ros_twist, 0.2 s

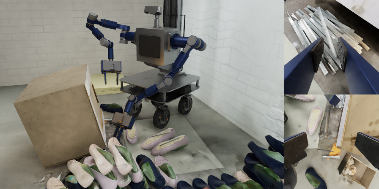R 361 -149 383, 30 33 -90, 89 -44 14, 86. L 580 125 99, 67 12 -74, 16 -99 -1, 24. Camera 1574 1257 960, -70 -63 -34, -67 74 0

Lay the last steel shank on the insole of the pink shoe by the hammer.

right_twist: {linear: {x: 0.000, y: 0.000, z: 0.000}, angular: {x: 0.00, y: 0.00, z: 0.00}}
right_gripper: {position: 0.086}
left_twist: {linear: {x: -0.010, y: 0.007, z: -0.023}, angular: {x: 0.00, y: 0.00, z: 0.00}}
left_gripper: {position: 0.025}
